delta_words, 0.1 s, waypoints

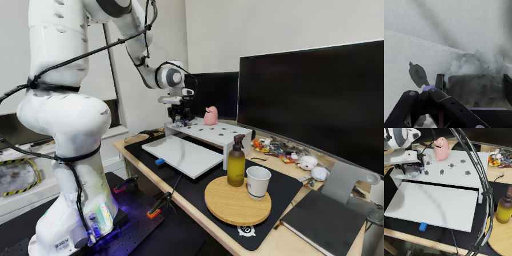R -85 302 919, -1 100 1, -86 -1 51, 75. Camera 449, -2 33 94, 100 5 0

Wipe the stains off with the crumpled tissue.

R right 2 down 15 near 9 cw 1 close 40
